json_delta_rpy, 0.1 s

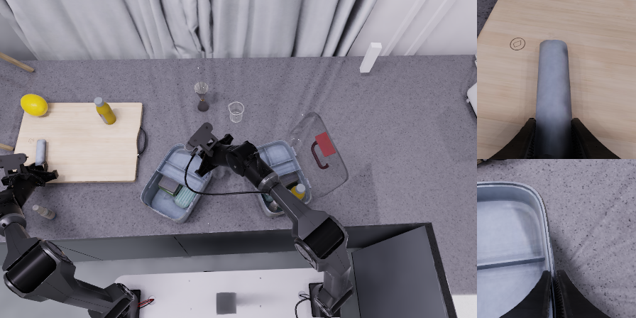R 396 55 92, 36 49 -79, 79 -61 -1, 3. L 395 548 35, 76 8 -65, 11 -99 1, 24. Camera -1 0 1013, 38 -5 -92, -4 -100 4

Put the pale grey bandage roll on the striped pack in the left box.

{"right": {"grip": 0.00}, "left": {"position": {"x": -6.4, "y": -19.9, "z": 14.7}, "rotation": {"roll": 0.5, "pitch": 2.2, "yaw": -2.3}, "grip": 0.00}}
